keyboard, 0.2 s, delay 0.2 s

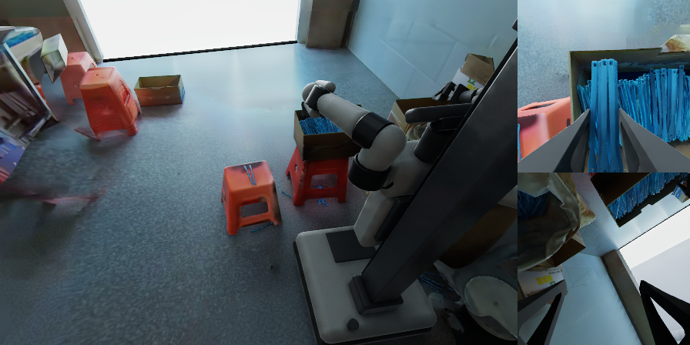R 664 572 853, -12 64 76, -87 -43 23, 89. L 247 816 1114, -1 85 52, 100 -4 8, 34. Camera 1375, 0 74 67, 100 0 0

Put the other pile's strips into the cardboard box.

R> x1 L> x2
